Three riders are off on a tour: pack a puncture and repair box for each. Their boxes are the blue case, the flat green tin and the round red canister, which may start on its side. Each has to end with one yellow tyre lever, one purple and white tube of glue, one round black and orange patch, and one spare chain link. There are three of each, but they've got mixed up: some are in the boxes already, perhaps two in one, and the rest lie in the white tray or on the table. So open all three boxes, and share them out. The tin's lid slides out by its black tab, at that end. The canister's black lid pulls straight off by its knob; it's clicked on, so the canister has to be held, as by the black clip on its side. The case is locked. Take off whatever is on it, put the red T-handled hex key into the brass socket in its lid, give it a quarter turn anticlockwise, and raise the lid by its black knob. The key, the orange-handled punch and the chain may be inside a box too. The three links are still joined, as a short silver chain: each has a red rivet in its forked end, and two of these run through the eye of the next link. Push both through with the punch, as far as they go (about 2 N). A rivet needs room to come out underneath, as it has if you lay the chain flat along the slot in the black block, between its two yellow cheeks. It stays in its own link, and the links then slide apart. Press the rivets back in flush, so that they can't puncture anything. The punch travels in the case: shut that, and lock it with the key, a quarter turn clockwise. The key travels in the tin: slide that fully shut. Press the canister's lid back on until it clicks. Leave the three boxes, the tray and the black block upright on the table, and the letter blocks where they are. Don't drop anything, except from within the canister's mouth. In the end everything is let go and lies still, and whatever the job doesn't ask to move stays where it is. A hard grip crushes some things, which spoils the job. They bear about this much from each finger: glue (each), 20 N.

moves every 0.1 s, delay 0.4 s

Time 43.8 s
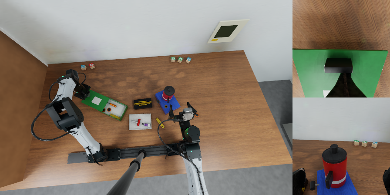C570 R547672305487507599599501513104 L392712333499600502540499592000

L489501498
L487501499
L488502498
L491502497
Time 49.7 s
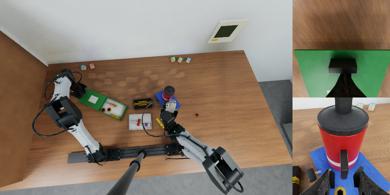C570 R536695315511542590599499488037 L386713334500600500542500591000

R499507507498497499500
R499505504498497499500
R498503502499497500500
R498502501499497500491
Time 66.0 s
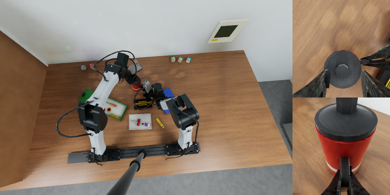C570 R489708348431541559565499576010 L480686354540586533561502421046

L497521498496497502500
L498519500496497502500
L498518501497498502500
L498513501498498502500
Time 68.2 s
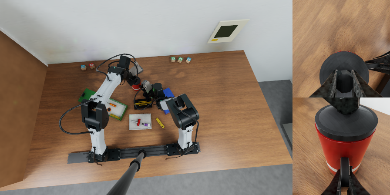C570 R489708348431541559565499576010 L480693356538587531563501423021

L499502498
L499502498
L499502498
L499502498
L499502498
L499501498
L500501498
L499501498
L500501498
R500502501 L500499500
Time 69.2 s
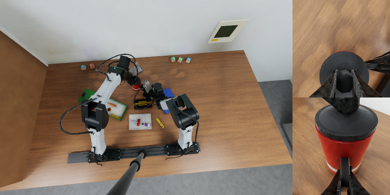C570 R489708348431541559565499576010 L480693355538587531563501423021

R500503501 L501496502
R500505501 L502493505
R500506501 L502490507
R501506502 L503486509
R501506503 L504482510
R501506503 L504478510503500499490
R502506504 L504474511505500498490
R502506504 L505472511506500498490
R503506504 L505473511506500497490
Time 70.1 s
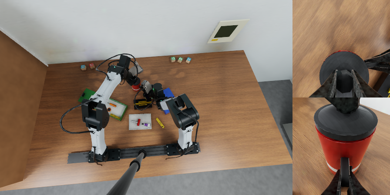C570 R488708347430541558564500577010 L479693355537589528563498423021

R503504504500503499491 L506471511507500497490
R503502504499503499491 L506469510507501497490
R504501504499503499491 L505467509507501497490
R503500504499503499491 L505466508507501497490
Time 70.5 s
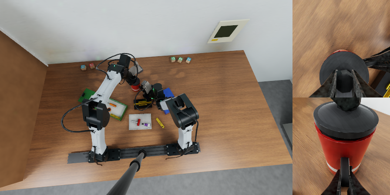C570 R488708347428540557562499578010 L479692354535590526564498423021

R503500504499503499491 L505469509507501497490
R503500504499503499491 L506471509507501496490
R503500504499503499491 L506472511508501496490
R503499504500503499491 L506472511508500496490
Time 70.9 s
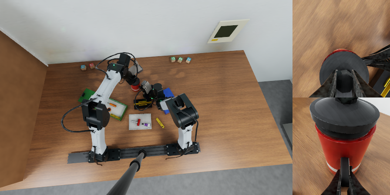C570 R488708347428540557562499578010 L478690354535590526564497423021

R503498505500503499491 L506472511508500496490
R503498504500503499491 L506472511508501497490
R502499503 L506473511508501497490
R502499501 L504479507506501497490
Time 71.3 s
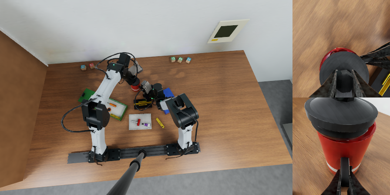C570 R488708347428540557562499578010 L478690353535590525564496423021

L502488502503501498490
L502491501
L501491502
L500492502
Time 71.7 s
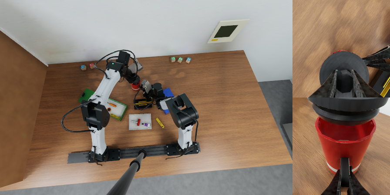C570 R488708348430540559564499577010 L479686355536589529564499423021

L500494501
L500497500
hold
hold
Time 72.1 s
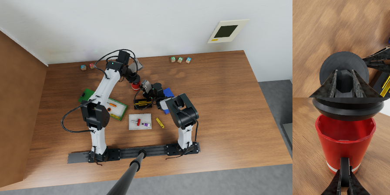C570 R488708349430541559565499576010 L480684356538588530563499423021

L500502500
L500502500
L500502500
L500502500
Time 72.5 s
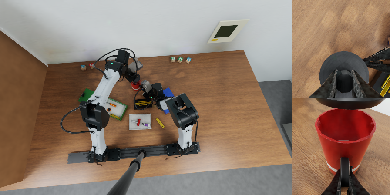C570 R488708349431541559565499576010 L480683356538587531563500423021

L500502500
L500502500
L500502500
L489501493
L478500487500499501490
L472500479
L469501480
L473504482
L480507483497501501490
L487509487497501501490
L489509488497501501490
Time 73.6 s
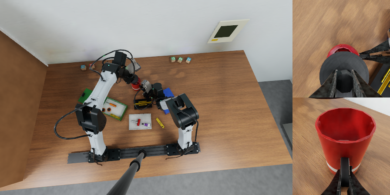C570 R488708349431541560565499576010 L475681352538587533563501423021

L489509488497500500490
L488508489497500500490
L488507489497499500490
L488507489497499500490
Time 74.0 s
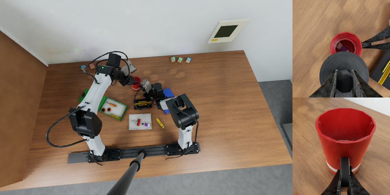C570 R488708349431541560565499576010 L470680349538587533563502422021

L489507489497500500490
L490508490
L492509492497500501490
L495509493497499501490
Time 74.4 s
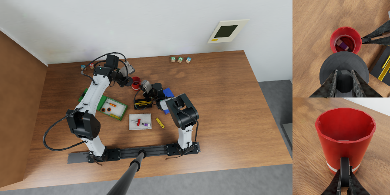C570 R488708349431541560565499576010 L467680347538587533563502422021

L496509494497499500490
L495509494497499500490
L495509494497499501490
L496507495497499500490
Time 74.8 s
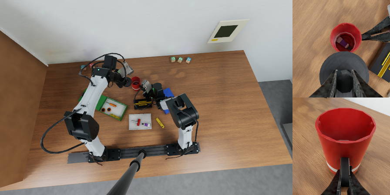C570 R489708349431541559565499576010 L466679346538587533563502422021

L498504497
L498503498
L499501498
L500501499
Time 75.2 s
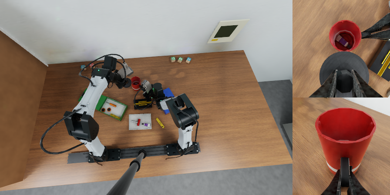C570 R489708349431541559565499576010 L465681345538587532563501422021

hold
hold
R500500500500500500527 L496505501499495501490
R500499500500500500527 L493510502498491501490
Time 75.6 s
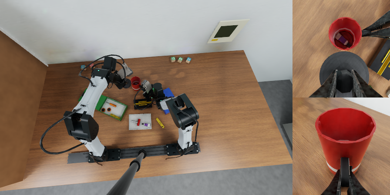C570 R489708349431541559565499576010 L465682344538587531563500422021

R498496501501500500518 L485519505498483502490
R496488507504500502500 L479525508498477503490
R503482500504500502500 L474528508497473503490
R510477493504500502500 L472529507497471503490
R517468488504500502500 L471528508498470503490
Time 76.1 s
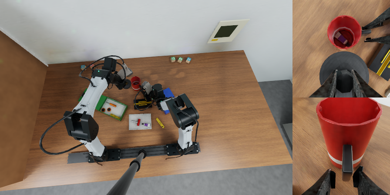C570 R490711347432545558565501576036 L464684344537587532567499426021

R517458489506499503500 L471528507499470503490
R514454489507498504500 L472527508500470502490
R512457488507497503500 L471528507500469502490
R517462485502498501500 L473527507501471501490
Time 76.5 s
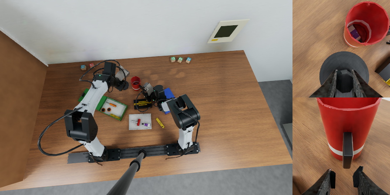C570 R494712343434548558566502575036 L458694346527588538583498445021

R522464483498500500500 L474527506501473501490
R521465487499500500500 L477525504500477502490
R522464489499501500500 L483528502499484502490
R524468487497501498500 L488532501498489503490
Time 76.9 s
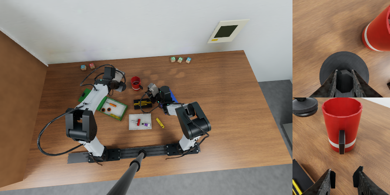C570 R502704337435549558567502574036 L452702348517587546595498469021

R527468487496502498500 L490538499497493503490
R527465490498502498500 L491538498496495504490
R527462493499502497500 L492536497495496504490
R527458497501502497500 L493530499496496504490
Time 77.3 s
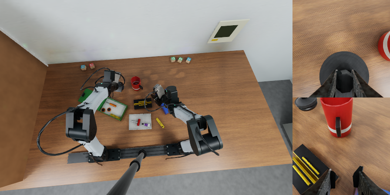C570 R513700330441560553571509570036 L448705349510585551599497484021

R527456499502502496500 L493524500497497503490
R529458499502503496500 L493522499496497504490
R529460498501503495500 L493520498496497504490
R531461498501504494500 L494520499496497504490
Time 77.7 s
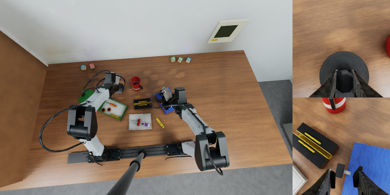C570 R524699322448572546576515564036 L448711349510586551599497486021

R533462499502504493500 L494519499496497504490
R535464499502504491500 L494519499496497503490
R537466498501505490500 L495514500498498503522
R538467497501505489500 L497506501499499502522
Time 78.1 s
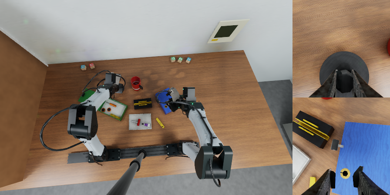C570 R536692314455581537581519556036 L448712349509586551599497486021

R539468496501505489500 L498502502500499501514
R540469496501505488500 L499502501
R541469495501505487500
R541471494500506487500
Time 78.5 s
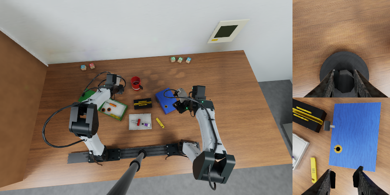C570 R548687308464588531586519548036 L447716349506587548599500488041

R540473494500506487500
R537475495500505487500
R533478497500504488500
R528481499500503489500
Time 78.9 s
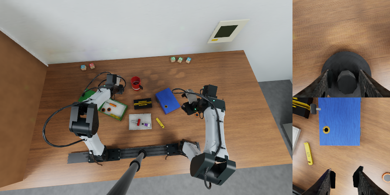C570 R560682302474593525591515539036 L446716349506588548599500489041

R525483500501502491500
R518485504502501493500
R515486505503501494500
R513486505503501494500
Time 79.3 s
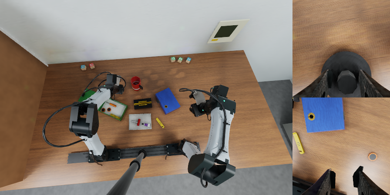C570 R568678298483596522594509533036 L446716349506588548599500489041

R514485504503502494500
R514485505503502494500
R514485505503502495500
R514486505503502495500
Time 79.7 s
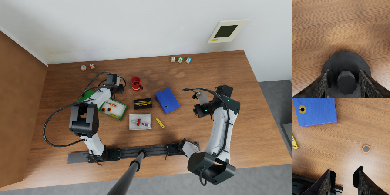C570 R573677296488598519595505531036 L446716349506587548599500489041

R513486505503501495500
R510487506503500495500
R508487508504500496500
R507488509504500497500
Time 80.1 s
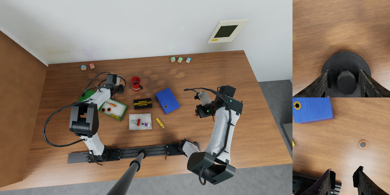C570 R576676295491598517596504529036 L446716349506587548599500489041

R506488509505500497500
R506488509505500497500
R505488509505500497500
R504490506504500498500
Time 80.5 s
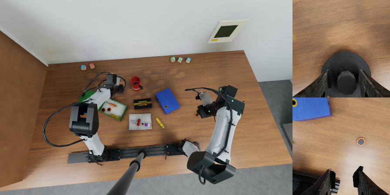C570 R577676294492598516596503529036 L446716349506587548599500489041

R502494504
R501497502
R500498501
hold
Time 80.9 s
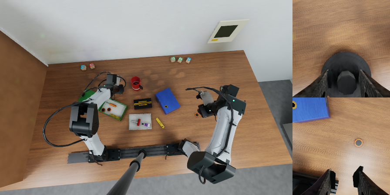C570 R578674296494598519596501529036 L446716349506587548599500489041

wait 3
L501496502
L501492504
L502476505
L502461506
L507449501502505502500
L512440496503510504500
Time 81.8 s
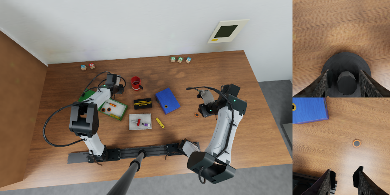C570 R578673296494598519596500529036 L446716349506588548599500489041

L516448487504517507500
L520459483505522509500
L522475474502525511500
L520486467499526512500
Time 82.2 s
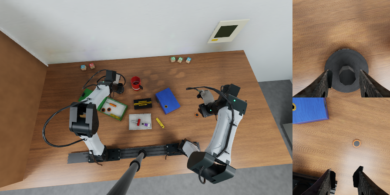C570 R578673296494598519596500529036 L446710347505592539599500487041

L517492462498527513500
L516494461497527513500
L516493461497527512500
L516493461497527511500
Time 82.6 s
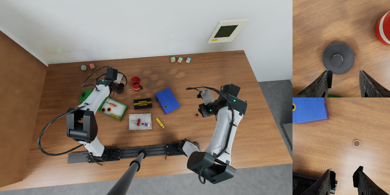C570 R578673296494598520596500529036 L451702342506592539594508467041

L516493461497528510500
L515493461497528510500
L515494461497528509500
L515495461497528508500
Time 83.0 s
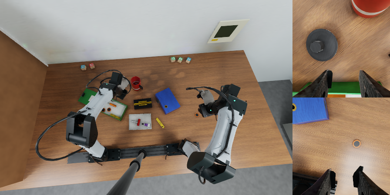C570 R578673296494598520596500529036 L456703331505595531581515443041

L515495461497529508500
L515495460496529508500
L515495460496529507500
L515496460496528505500
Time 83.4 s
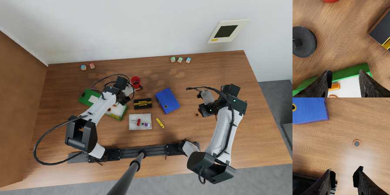C570 R578673296494598520596500529036 L460703321504597524562516423041

L514497459496528505500
L513497458495529504500
L513497458494529503500
L513497459494529503500
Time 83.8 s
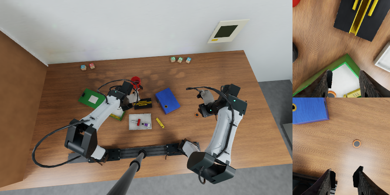C570 R578673296494598520596500529036 L465704311503599516538514408041

L515497459494529502500
L515497458494529501500
L514502461494527499500
L512506465495523498500
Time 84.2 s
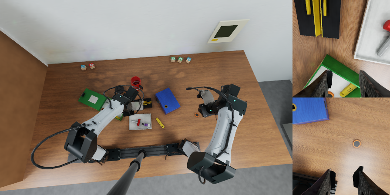C570 R578673296494598520596500529036 L469704301500600509511508401041

L509509469495519498500
L507505477497514498500
L505505484498509498500
L503507487499506498500
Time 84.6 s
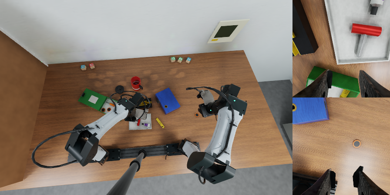C570 R578673296494598520596500529036 L474706292499600502485502401041

L501509487498504498500
L500510486497504499500
L501510487497503499500
L500512487497503499500
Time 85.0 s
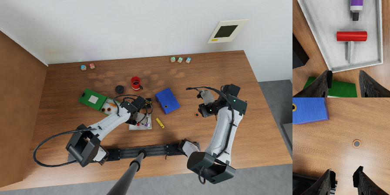C570 R578673296494598520596500529036 L476708290500600502477502403041

L499513486497503500500
L499511486496503500500
L499507487497503500500
L500505487497503500500
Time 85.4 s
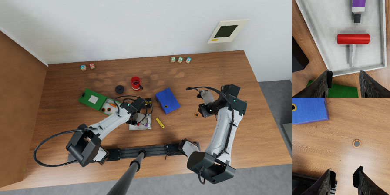C570 R578673296494598520596500529036 L476710290501600503476503403041

L500504487497503500500
L500504487497503500500
L500504487497503500500
L500502490498502499500
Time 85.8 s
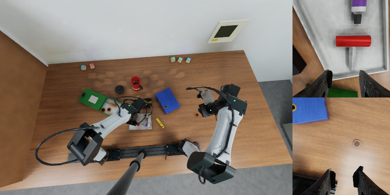C570 R578673296494598520596500529036 L476712289501600502476502403041

L501500494
L501498498
L502497500
L501497501
